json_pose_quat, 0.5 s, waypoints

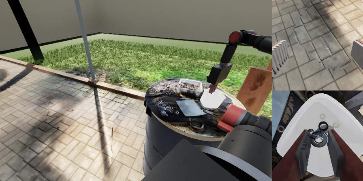R 253 -752 97, 0 1 -100, -7 -100 -1, 19. L 548 406 -423, 74 3 -67, 1 -100 -3, 70. Base. Head -40 33. Camera 91 -31 483, 64 -53 -56, -63 -77 1
{"right": {"position": [0.253, -0.752, 0.097], "rotation": [0.004, -0.999, 0.034, 0.001], "gripper": 0.019}, "left": {"position": [0.548, 0.406, -0.423], "rotation": [0.016, -0.914, 0.004, -0.406], "gripper": 0.070}, "base": [0.000, 0.000, 0.000], "head": [-0.699, 0.577]}

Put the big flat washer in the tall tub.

{"right": {"position": [0.253, -0.752, 0.073], "gripper": 0.000}, "head": [-0.696, 0.575]}
